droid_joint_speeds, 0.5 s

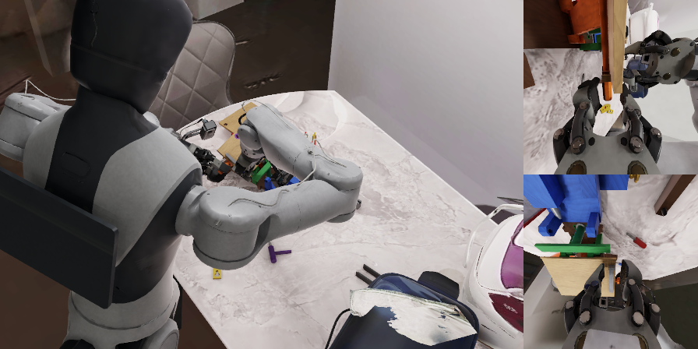R joints -8 -65 -4 -86 152 15 -59, 449 -5 106, 18 28 -94, -98 14 -14, 29. L joints 40 -47 -15 -79 -32 -21 -32, 420 50 107, 20 -92 -34, -19 -38 91, 33. Camera -613 -669 1398, 60 35 -72, 50 -87 0

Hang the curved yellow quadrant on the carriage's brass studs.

[0.10, 0.29, 0.05, -0.28, 0.09, 0.06, -0.08, 0.75, -0.11, 0.31, -0.04, -0.24, 0.04, -0.14, -0.23, 0.66]
